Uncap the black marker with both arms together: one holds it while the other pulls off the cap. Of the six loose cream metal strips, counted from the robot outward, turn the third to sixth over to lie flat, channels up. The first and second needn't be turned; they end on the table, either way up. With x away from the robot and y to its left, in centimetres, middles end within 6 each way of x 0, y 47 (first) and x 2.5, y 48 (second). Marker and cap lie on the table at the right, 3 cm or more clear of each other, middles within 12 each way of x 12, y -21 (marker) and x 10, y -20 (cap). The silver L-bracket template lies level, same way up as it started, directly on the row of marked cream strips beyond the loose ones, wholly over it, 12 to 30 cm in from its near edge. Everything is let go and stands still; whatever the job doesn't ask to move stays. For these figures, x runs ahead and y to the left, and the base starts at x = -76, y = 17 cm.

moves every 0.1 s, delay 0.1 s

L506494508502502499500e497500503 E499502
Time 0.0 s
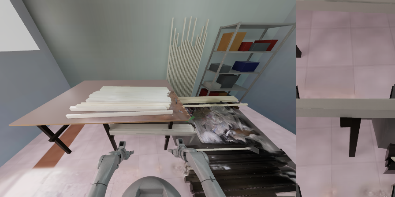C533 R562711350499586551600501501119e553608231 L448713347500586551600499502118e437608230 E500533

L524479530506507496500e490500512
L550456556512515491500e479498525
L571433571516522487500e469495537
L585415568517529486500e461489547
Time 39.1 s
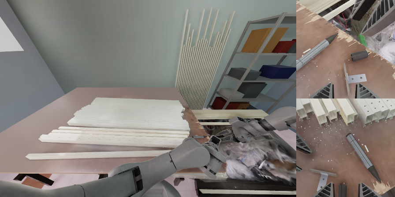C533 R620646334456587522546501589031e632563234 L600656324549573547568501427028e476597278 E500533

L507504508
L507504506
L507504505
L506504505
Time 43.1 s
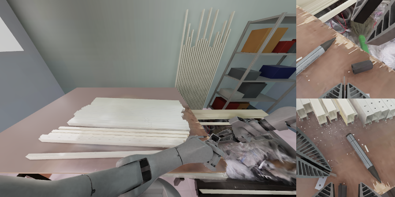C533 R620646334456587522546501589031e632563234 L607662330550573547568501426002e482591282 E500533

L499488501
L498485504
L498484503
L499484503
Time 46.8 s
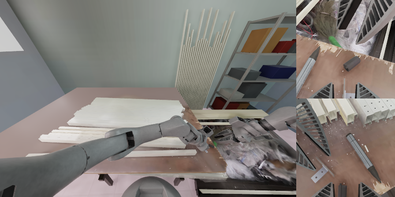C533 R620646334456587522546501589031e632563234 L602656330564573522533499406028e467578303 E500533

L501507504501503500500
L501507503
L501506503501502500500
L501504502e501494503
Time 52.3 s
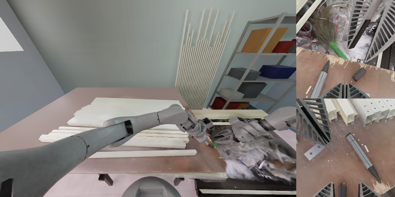C533 R620646334456587522546501589031e632563234 L599644338565573521531500405003e461569309 E500533

L386509663499471500497e442497508
L409511615500479501497e457498505
L374511617500477502497e450495500
L412502579500484500497e465496500
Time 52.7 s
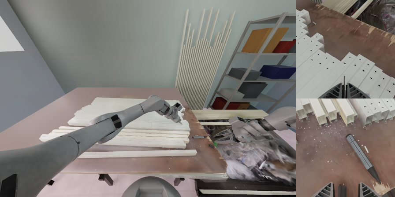C533 R620646334456587522546501589031e632563234 L555645394554573542562498422003e443568310 E500533

L360503599501477502497e453493496
L408499560500486500497e468495496
L378499565501482502497e463492493
L399495547501486500497e469493493
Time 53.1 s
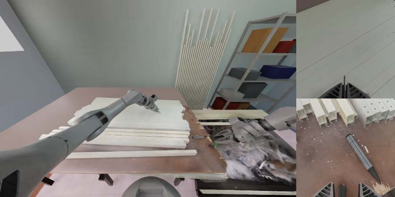C533 R620646334456587522546501589031e632563234 L517645418545573552577498436003e431566309 E500533

L431498530501490502497e480496495
L485501505
hold
hold
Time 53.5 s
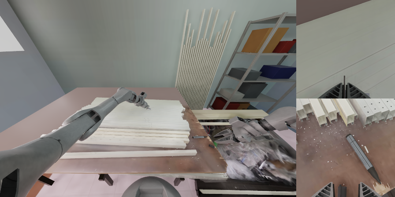C533 R620646334456587522546501589031e632563234 L500644426539573556582500443003e426565308 E500533

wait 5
L500505500
L499510500
L500513501
L501514501
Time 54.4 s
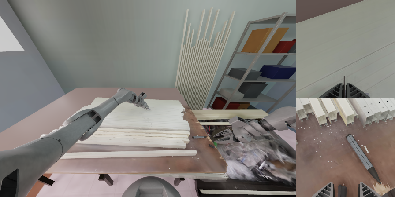C533 R620646334456587522546501589031e632563234 L499647426538573556582500443003e426565308 E500533

L502511500
L502508500501501500497
L502506500
L501504500
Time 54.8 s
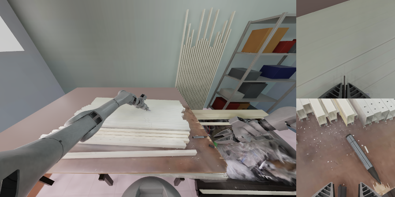C533 R620646334456587522546501589031e632563234 L499651427539573556582501443003e427566308 E500533

L501503500
L501503500
L501502500501500500521
L502501499501500500521
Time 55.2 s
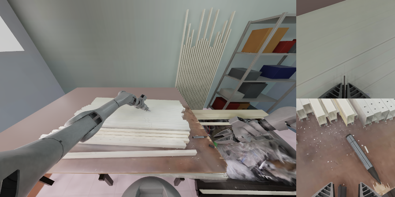C533 R620646334456587522546501589031e632563234 L499652427539573556582501443007e427566308 E500533

L501500500500500500516
hold
hold
L502500499
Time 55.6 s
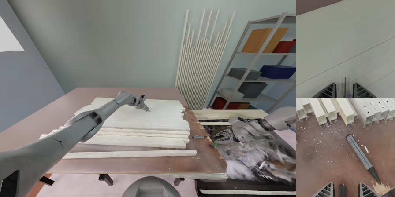C533 R620646334456587522546501589031e632563234 L499652427538573556582501443021e427566308 E500533

hold
L500494498
L499488497
L497488497
L496488497
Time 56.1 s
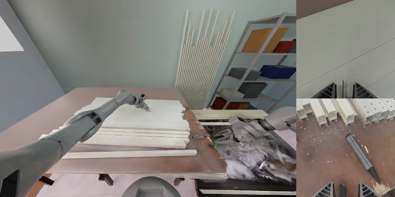C533 R620646334456587522546501589031e632563234 L499648426539573557582501443021e426566308 E500533

L496486497
L496485497
L496485497
L497488497
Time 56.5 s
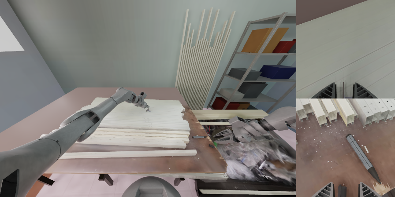C533 R620646334456587522546501589031e632563234 L498643425539573556582501443021e424565307 E500533

L497494499
L498498499
hold
hold
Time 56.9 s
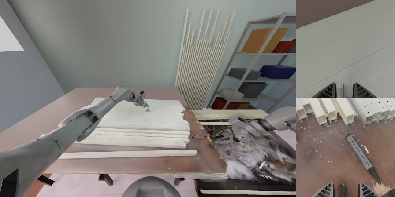C533 R620646334456587522546501589031e632563234 L498641425539573556582501443021e423565307 E500533

hold
hold
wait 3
L502498500501501500500e499499500
L506493500502504502500e499495502
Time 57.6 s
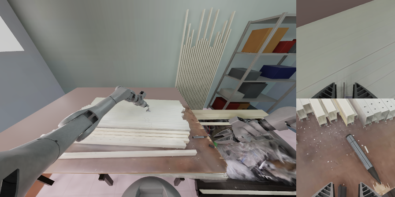C533 R620646334456587522546501589031e632563234 L498641424539573556582501443021e423564307 E500533

L513487500504508504500e500488505
L518481500506512506500e500481508
L519477499507514507500e499476509
L518477496507517509500e499471509
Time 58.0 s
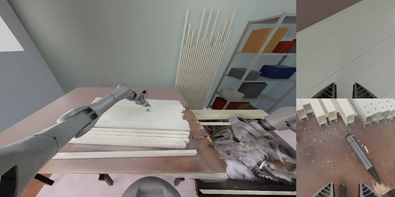C533 R620646334456587522546501589031e632563234 L506636421542574553569511429021e423556310 E500533

L514480492507519511500e499467509
L508485487506520513500e498464508
L498491482504520515500e497461506
L486498478502520516500e495460504
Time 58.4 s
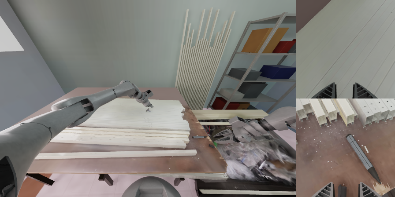C533 R620646334456587522546501589031e632563234 L509635413542579545546524414021e422545313 E500533

L472503475500519517500e493460501
L459507472498517517500e492461499
L448510469496515517500e491462496
L438510466494513517500e490464494
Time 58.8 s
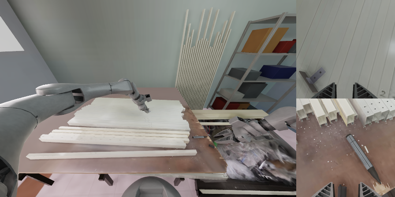C533 R620646334456587522546501589031e632563234 L493642398530591530517526405021e420530313 E500533

L433507465492511516500e490467492
L431505463491509515500e490470491
L432503463491507513500e489473490
L437500464491505511500e490477490
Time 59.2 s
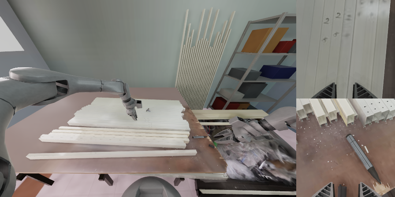C533 R620646334456587522546501589031e632563234 L465648380512599512500512401021e416519310 E500533

L445498468492504509500e491481490
L455497473493503508500e493485492
L467496479495502506500e495489494
L481497488497501503500e496493496
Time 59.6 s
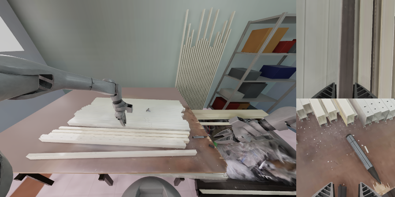C533 R620646334456587522546501589031e632563234 L446648367501600501497501400021e413513307 E500533

L492498496e498497498
L497500499
L498501500
L498501500
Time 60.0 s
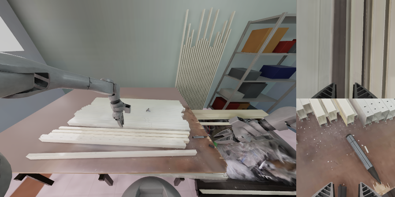C533 R620646334456587522546501589031e632563234 L444648366500600500496500400021e412512306 E500533

L498501499
L498501499
hold
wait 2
R497500499500499501469 L499506502500501500478
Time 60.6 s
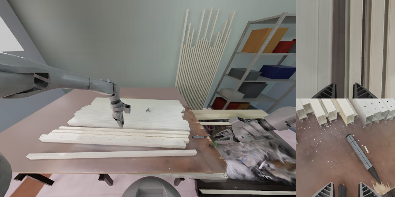C533 R620646334456587522546501589022e632563234 L444648366500600500496500400013e412512306 E500533

R494500498500499501469 L499511504500501500478
R492500498501498500489 L499515505500501500494
R491500498 L500515506
R493502497500498500500 L500515506
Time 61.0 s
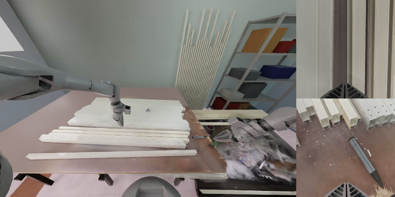C533 R617646333455587522544500590000e632563233 L443653368500600500495500400000e414515308 E500533

R495501498 L501511505
R492501497500497501500 L502509504
R487501496500496501500 L502509503
R486501496500496501500 L501508502
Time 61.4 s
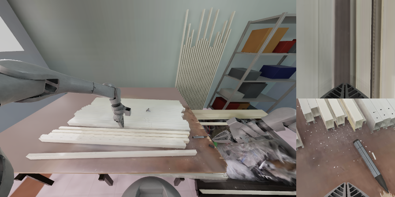C533 R614647333454586520541500591000e632563233 L443657368500600499495500400000e415518309 E500533

R485500496500496501500 L502508502
R484501495500496501500 L502508503
R485502495500496500500 L502508503
R485502495500496500500 L502504499
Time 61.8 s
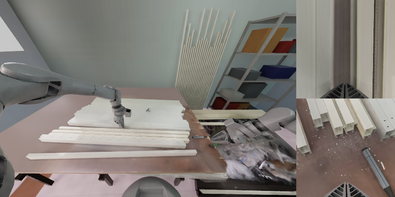C533 R608647331452586518536501593000e632563233 L443660368500600500494500400000e415519309 E500533

R486502495500496500500 L501501494
R488502496500496500500 L500500492
R488503496500496500500 L498500492
R486502496500495500500 L498500491
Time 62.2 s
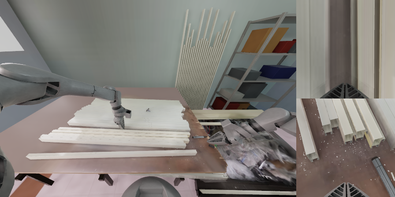C533 R603647330451586516531501595000e632563233 L444660367501600501494501400000e414519309 E500533

R487502496500496501500 L498501490
R487501496500496501500 L497501489
R485500497501496501500 L497501488
R485500497501496501500 L497502488
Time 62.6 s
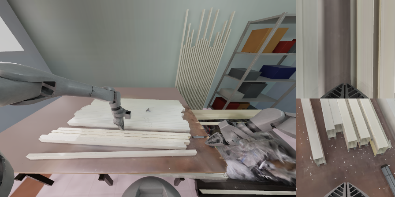C533 R598648328449585513526501597000e632563233 L444660364501600501494501400000e412518307 E500533

R485502496500496501500 L497502488
R485502495500496500500 L497502486
R485500497501496500500 L498502486
R486501497500496500500 L498502487
